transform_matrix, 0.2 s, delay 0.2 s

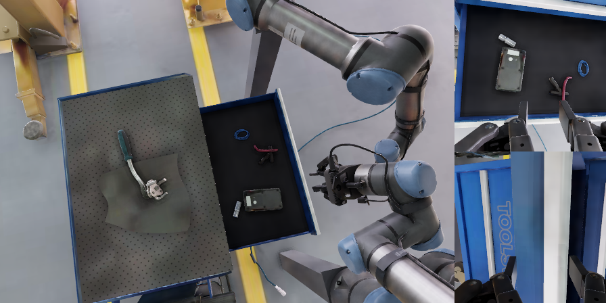R -54 152 -220, 92 0 -39, 39 0 92, 55. L 36 144 97, 40 -20 -90, 1 -97 22, 34. Camera 314 215 995, -5 -23 -97, -98 21 0
right matrix: 0.000 0.388 0.922 -0.054 1.000 0.001 0.000 0.152 -0.001 0.922 -0.388 -0.220; gripper: 0.055
left matrix: 0.918 0.006 0.397 0.036 0.094 -0.975 -0.202 0.144 0.386 0.223 -0.895 0.097; gripper: 0.034

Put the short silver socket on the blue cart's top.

right matrix: 0.004 0.317 0.948 -0.052 1.000 -0.001 -0.004 0.155 -0.001 0.948 -0.317 -0.228
left matrix: 0.919 0.005 0.395 0.036 0.093 -0.975 -0.203 0.144 0.384 0.223 -0.896 0.097; gripper: 0.033
